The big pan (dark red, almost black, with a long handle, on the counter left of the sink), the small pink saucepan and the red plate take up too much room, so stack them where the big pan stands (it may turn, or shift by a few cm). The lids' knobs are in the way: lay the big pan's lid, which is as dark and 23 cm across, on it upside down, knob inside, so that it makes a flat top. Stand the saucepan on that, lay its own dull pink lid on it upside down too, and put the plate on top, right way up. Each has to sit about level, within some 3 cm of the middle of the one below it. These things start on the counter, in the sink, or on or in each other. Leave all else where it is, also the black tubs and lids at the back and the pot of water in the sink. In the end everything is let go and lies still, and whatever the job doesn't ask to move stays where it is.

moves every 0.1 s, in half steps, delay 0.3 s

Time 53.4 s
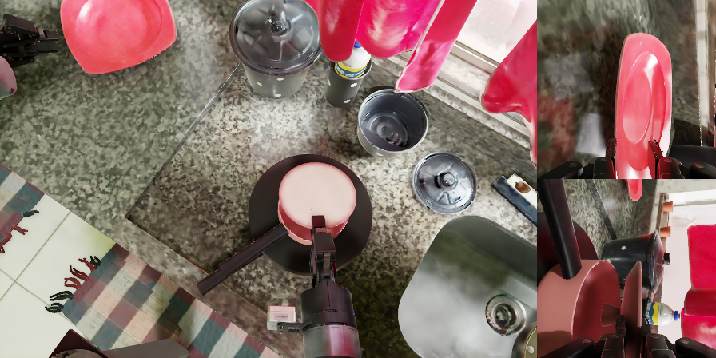C574 R524691289496531595498405531014 L393717388579549536545413520030

hold
hold
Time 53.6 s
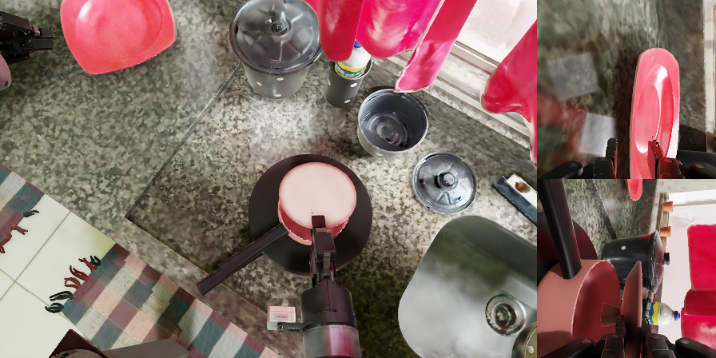C574 R524691289496531595498405531014 L390719390579550536545413520030

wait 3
R501516497 L525518510497500507500
R498534494 L551532519495500511500
R499530496498500501514 L568530527495500511500
R499512498498500501510 L564514528
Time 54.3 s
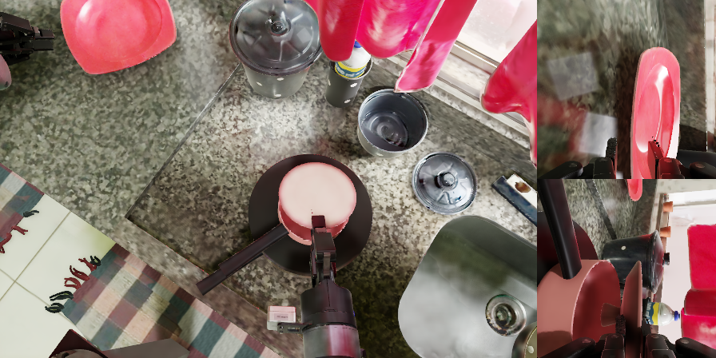C574 R524691289496531595498405531014 L390720390579550536545413521030

R498500501484500501510 L538504518500500500470
R498500501471502500500 L515502509500500500470
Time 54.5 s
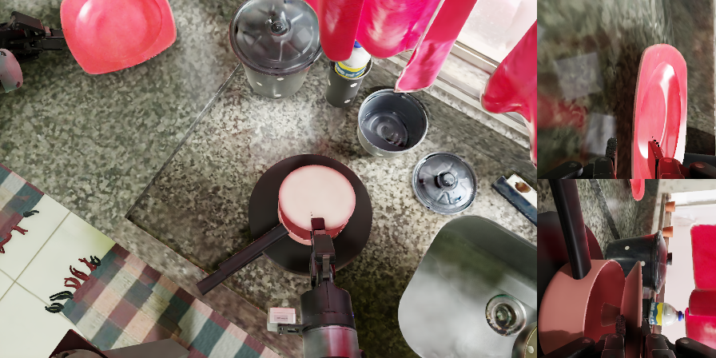C574 R524695288496531595498405531014 L395723392577553535549415522030

R498498501448500498500 L498500501500500500471
R499498503438500497500 L498498501500500500487
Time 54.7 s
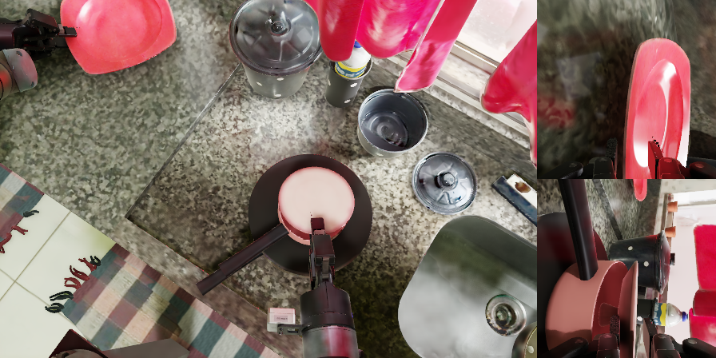C574 R524696288496533594499406533024 L401724395577554534549416523030

R501494487443500497500 L498498501501500502492
R501492473457500497500 L498498501501500502492
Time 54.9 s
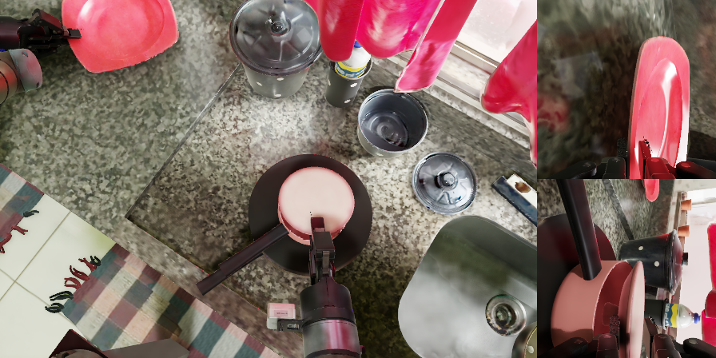C574 R524696288497543590499410543024 L402724395577554534549416523011

R503490446480500499500 L498498501501500502492
R504486430493500500500
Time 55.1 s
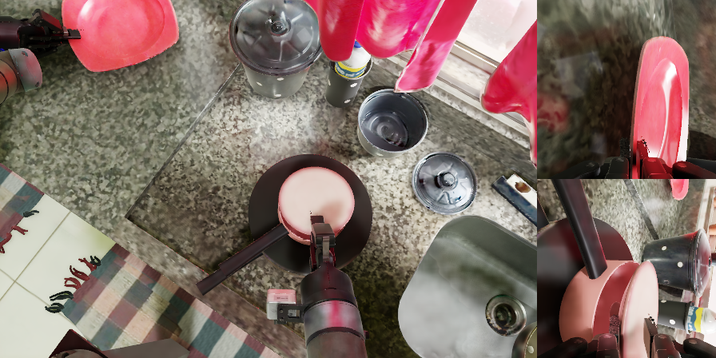C574 R524696288497560580498420560024 L402724395577554534549416523009

R521480400
R535470386
